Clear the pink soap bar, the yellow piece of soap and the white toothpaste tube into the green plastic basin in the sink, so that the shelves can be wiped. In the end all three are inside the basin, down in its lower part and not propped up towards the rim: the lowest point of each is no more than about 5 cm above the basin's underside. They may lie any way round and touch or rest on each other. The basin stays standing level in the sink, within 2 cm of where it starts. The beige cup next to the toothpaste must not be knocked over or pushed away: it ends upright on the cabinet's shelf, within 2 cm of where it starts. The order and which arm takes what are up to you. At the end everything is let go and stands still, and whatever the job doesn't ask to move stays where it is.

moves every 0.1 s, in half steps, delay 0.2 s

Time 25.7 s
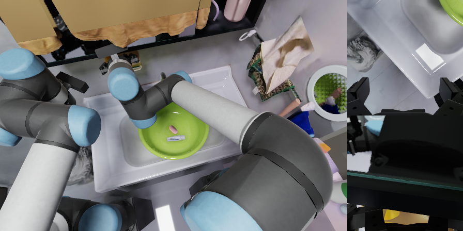C564 R448637377472553580593494537044 L420648315498600500589502455085

R501512499
R510510502499508499500
R518506505499518499500
R524506508499524499500
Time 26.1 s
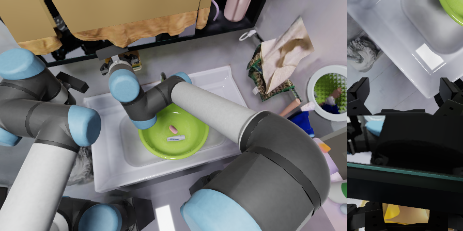C564 R448638377472552580593494536044 L420648315498600500589502455085

R524506508499524499500
R522506510499522499500
R522506510499522499500
R514506506500514500500
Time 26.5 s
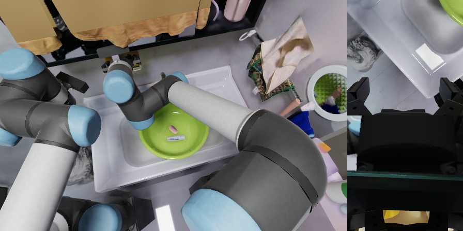C564 R453638379485553584597494522044 L420648315498600500589502455085

R507500502
R500494500503500500500
R488484489510490505500
R478478482518482508500
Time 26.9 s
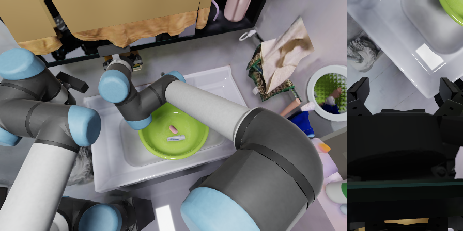C564 R455637379490552585599494516044 L420648315498600500589502455085

R470474473522476513500
R469474474523476511500
R478484482515484508500
R491496492505492503500
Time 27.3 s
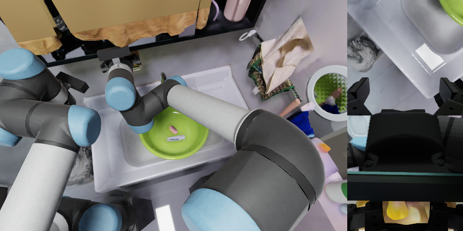C564 R450632376476540588596498527044 L420648315498600500589502455085

R500504497
R500504497
hold
hold
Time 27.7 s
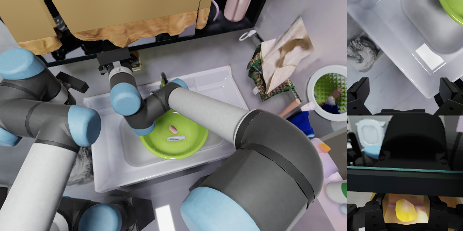C564 R449632375472537589595499530044 L420648315498600500589502455085

hold
R498512504489500497500
R495522510478500493500
R498518510479500495500
R498516510480502496500
R499516511480502496500
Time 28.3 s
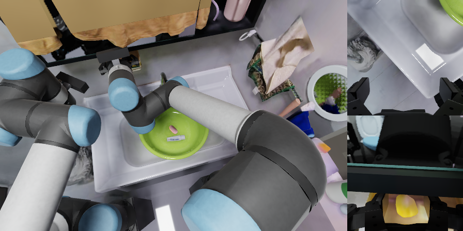C564 R448635376474547584595499531044 L420648315498600500589502455085

R495518512479502495500
R498510507487500498500
R500504503
R501504501
